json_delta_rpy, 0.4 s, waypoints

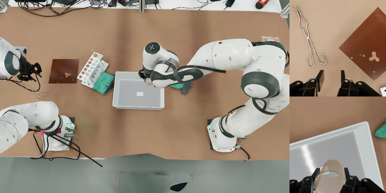R 276 -47 134, 0 -1 -100, -28 -96 1, 50. L 279 655 159, -1 -1 -100, 71 -71 0, 33. Camera -180 -6 1162, 32 -1 -95, 1 -100 2

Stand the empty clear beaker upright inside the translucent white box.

{"right": {"position": {"x": 3.9, "y": 3.3, "z": -86.8}, "rotation": {"roll": 0.3, "pitch": -0.2, "yaw": -0.1}, "grip": 0.13}, "left": {"position": {"x": -27.6, "y": 88.2, "z": -64.6}, "rotation": {"roll": 0.2, "pitch": -0.2, "yaw": 15.6}}}
